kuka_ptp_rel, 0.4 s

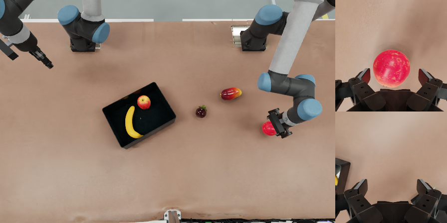R joints -205 -116 115 -90 -90 17, 335 -535 344, 2 -2 -100, -66 -75 0, 85. L joints -193 -67 111 -133 -90 59, 562 538 76, -1 0 -100, -95 -32 0, 85. Camera 808 -20 1087, -31 1 -95, 1 100 1

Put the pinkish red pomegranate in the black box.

L: PTP_REL {A1 -0.06, A2 1.54, A3 0.59, A4 -2.22, A5 0.02, A6 -0.07}
L: GRIP(81.0)
